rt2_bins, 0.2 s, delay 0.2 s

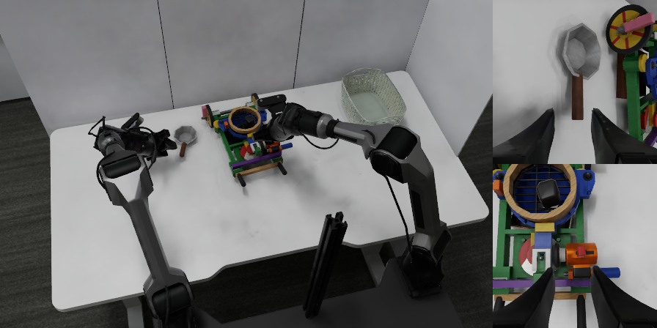R 416 -29 136, 50 6 -86, 11 -99 0, 32. L 493 261 56, 26 -66 -70, -2 -73 68, 32. Camera -433 230 1231, 57 -12 -81, -21 -98 0

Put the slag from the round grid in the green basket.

0 128 128 128 128 128 128 172 128 128 128 128 128 128 171
